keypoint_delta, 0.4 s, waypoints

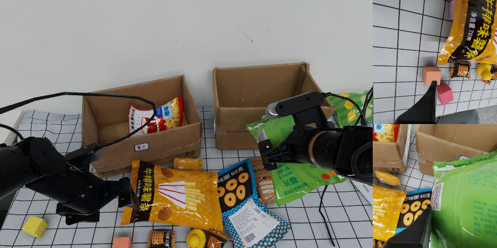R 189 424 339, -7 73 68, 96 -12 23, 93. L -160 502 243, 33 93 14, 93 -35 13, 85. Camera 649, -2 73 68, 100 3 0

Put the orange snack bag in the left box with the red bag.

R500500500504499501496500499 L421531520555407536601487514
